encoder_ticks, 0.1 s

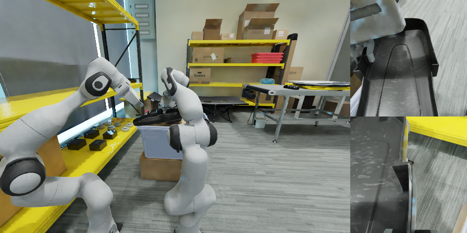R joints 19 -8 -6 -80 28 58 -45, 370 -59 672, -35 34 -87, 87 46 -17, 5. L joints -33 -52 -1 -112 -16 99 74, 209 39 769, 36 -56 -74, -89 -44 -10, 47. Camera -520 -225 943, 94 9 -32, 10 -100 0
2269,1955,1979,1143,2369,2707,1541,5,1677,1460,2035,775,1862,3179,2889,47

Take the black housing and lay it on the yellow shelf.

2269,1955,1979,1143,2369,2707,1541,0,1673,1453,2000,710,1840,3266,2861,51
